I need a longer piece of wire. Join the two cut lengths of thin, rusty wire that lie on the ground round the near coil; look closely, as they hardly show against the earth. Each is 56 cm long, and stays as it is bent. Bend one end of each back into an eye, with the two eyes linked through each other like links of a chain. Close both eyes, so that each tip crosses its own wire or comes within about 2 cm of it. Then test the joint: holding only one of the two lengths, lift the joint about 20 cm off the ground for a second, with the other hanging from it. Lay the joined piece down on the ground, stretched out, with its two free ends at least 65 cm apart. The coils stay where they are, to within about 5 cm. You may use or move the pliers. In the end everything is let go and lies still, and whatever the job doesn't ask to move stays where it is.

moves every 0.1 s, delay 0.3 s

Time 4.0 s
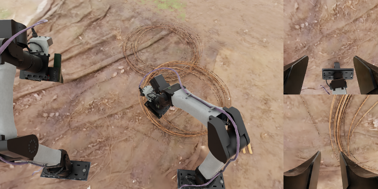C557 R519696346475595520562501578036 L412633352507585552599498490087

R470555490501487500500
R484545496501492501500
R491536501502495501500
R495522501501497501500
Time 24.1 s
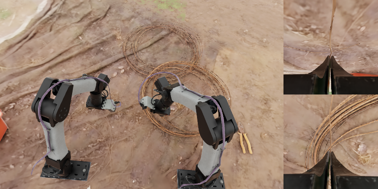C557 R527708350471596499502501600002 L430714364483599497488495401001

R499509493494490501499 L502499501
R499508492494491501499
R499509492494492501499
R499509492494493501499 L502501500
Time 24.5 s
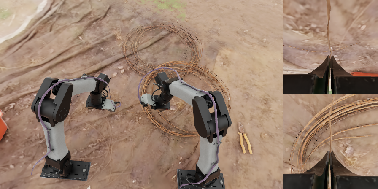C557 R527708356472596497489500599002 L429714364482598498487495401001

R499509492495495501499 L502501501
R500507493495497500499 L503501502
R501505493496498500499 L504501503
R501503495497499499499 L504501503502499498500
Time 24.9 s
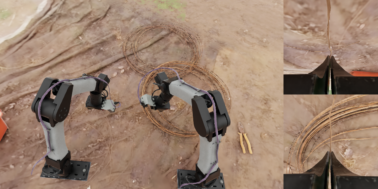C557 R527709356471596495484501599002 L429714364481598496487494401001

R502502495 L504501503502499498500
R502501496 L503501503502499498500
R502501497 L502501503
R502501498 L502501503
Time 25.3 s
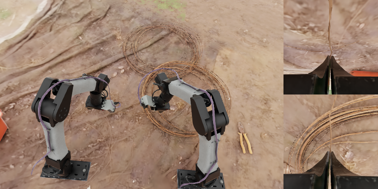C557 R527710355470595491482503598002 L429713364481598496486494401001

R502501498 L502501503
R502501499 L502501502
R502501499 L501501502
R502501500 L501501501
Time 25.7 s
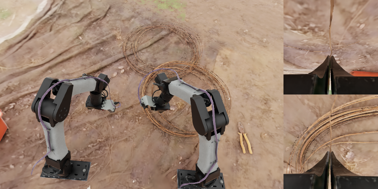C557 R527710354470595490482504598002 L429714364481598497486494401001

R502501500
hold
hold
R501500501500505500499 L500499495500487501500
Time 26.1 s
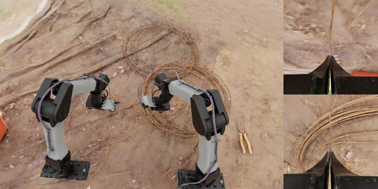C557 R527710354470595490482504598002 L429714364482598497486495401001

R500500503500510499499 L499498489500474501500
R500500503500514499499 L500498490500465501500
R499500504501517500499 L501498492499459502500
R498499508502521500499 L502498493498457502500
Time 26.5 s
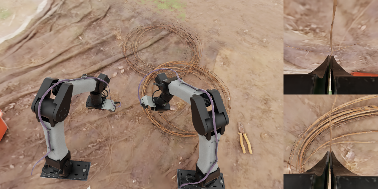C557 R527710354471595490482504598002 L429714364482598498489496401001

R495499512503524502499 L501498490497455502500
R492497504504528502499 L502498493496456502500
R490496496505532502499 L503499496495457502500
R488494484505534502499 L505500495495459501500
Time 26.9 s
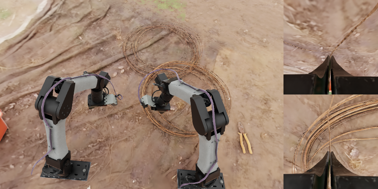C557 R528711354473596492491506599001 L430714365484599496519499402001

R485487480506535502499 L505498492494460501500
R482484482507535502499 L505497489494460501500
R480485483508536502499 L505497489493461502500
R478487484508537502499 L505498487492461502500
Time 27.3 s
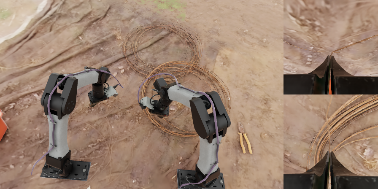C557 R526714348472596494511509599002 L432714369487599493551501414001

R477487485508538502499 L506498486492461503500
R474487487509538502499 L507498486491461503500
R472488488509539502499 L507498487491461503500
R470488490509539503499 L508499487490461503500
